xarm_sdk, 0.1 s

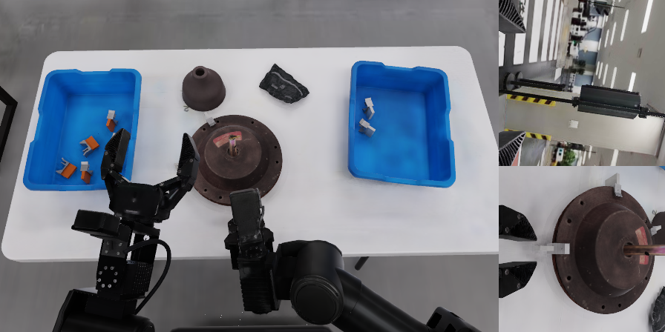R 341 11 66, 57 8 -82, 15 -99 0, 25. L 448 152 315, 98 -15 13, -16 -97 15, 104. Camera 147 5 864, 38 -1 -93, -1 -100 0
right.set_servo_cartesian([341.1, 11.3, 65.5, 179.7, -35.3, 8.7])
right.set_gripper_position(203)
left.set_servo_cartesian([448.1, 152.4, 314.6, 50.8, -78.6, 120.2])
left.set_gripper_position(850)

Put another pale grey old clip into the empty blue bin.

right.set_servo_cartesian([339.9, 14.1, 65.3, 180.0, -35.3, 8.6])
right.set_gripper_position(208)
